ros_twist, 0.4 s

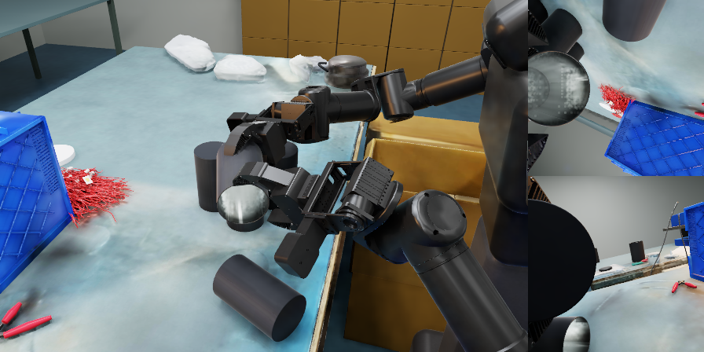R 544 189 212, 27 94 -20, -23 -14 -96, 90. L 492 257 221, 82 -39 -42, 53 24 81, 94. Camera 294 863 663, 23 -82 -53, -96 -27 -1

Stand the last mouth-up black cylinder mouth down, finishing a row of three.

right_twist: {linear: {x: -0.011, y: -0.025, z: 0.034}, angular: {x: -0.23, y: -0.12, z: 0.04}}
right_gripper: {position: 0.075}
left_twist: {linear: {x: -0.021, y: 0.018, z: 0.024}, angular: {x: -0.12, y: 0.08, z: 0.11}}
left_gripper: {position: 0.094}
